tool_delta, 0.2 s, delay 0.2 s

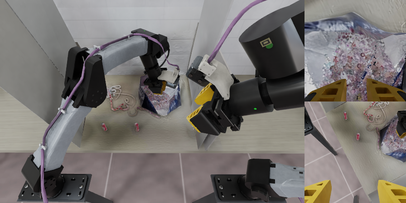R 95 268 191, -59 74 31, 47 0 88, 48. L 38 486 448, 33 93 -15, -45 2 -89, 18. Camera 549, -1 78 62, 100 1 0

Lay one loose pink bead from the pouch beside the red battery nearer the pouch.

R501500497500501500501 L498500521500499503499
